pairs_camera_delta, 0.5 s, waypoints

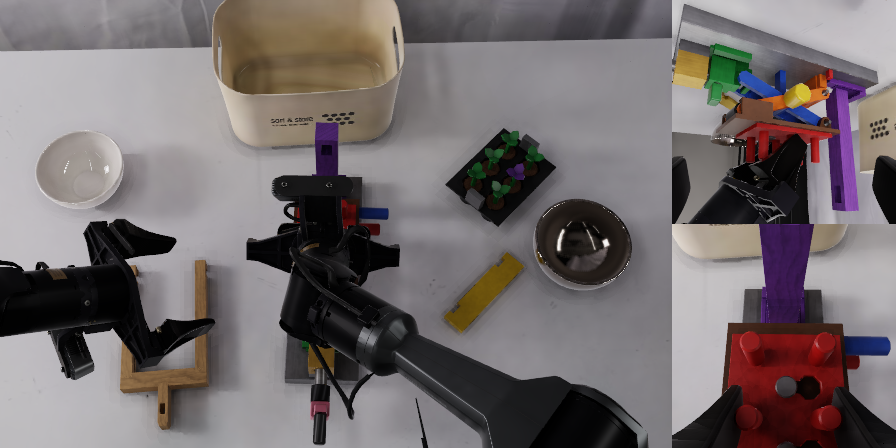R -12 13 931, 2 -24 97, 100 4 -1, 49. L -166 66 855, 69 -3 72, -46 -79 41, 99. Camera 968, 0 -45 -89

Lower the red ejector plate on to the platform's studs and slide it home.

R: position x=-1 y=-1 z=+0 rotation rx=+0.3 ry=-0.5 rz=-0.1 grip=+19 | L: position x=+0 y=+0 z=+0 grip=+1
